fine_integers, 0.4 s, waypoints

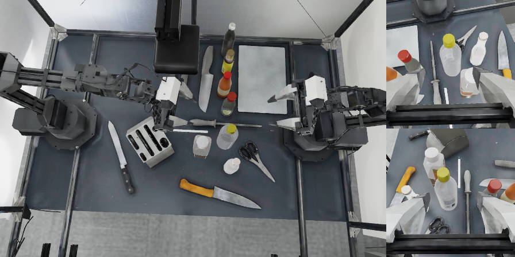R -7 -244 305, -3 84 -53, 100 3 -1, 62. L -22 -8 316, -9 -81 -58, -99 14 -6, 62. Camera -267 -27 1037, 26 1 -96, 5 -100 0
-696,-24448,30503,-15863,-16224,-8600,6220,-2171,-772,31588,14904,-17777,8375,6220

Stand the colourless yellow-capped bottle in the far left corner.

56,-24422,29816,-16458,-16510,-8424,6220,-2705,-4604,28315,15448,-17190,8350,6220
